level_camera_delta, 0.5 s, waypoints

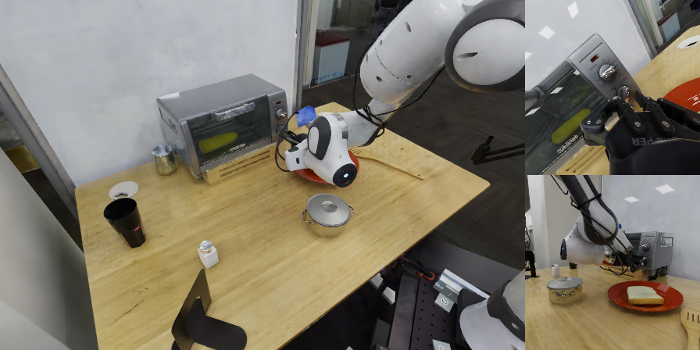R 81 502 818, -37 19 91, 79 58 20, 34. Camera 615, 0 65 76, 100 0 0

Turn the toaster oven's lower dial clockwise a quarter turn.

R498499500499500500499
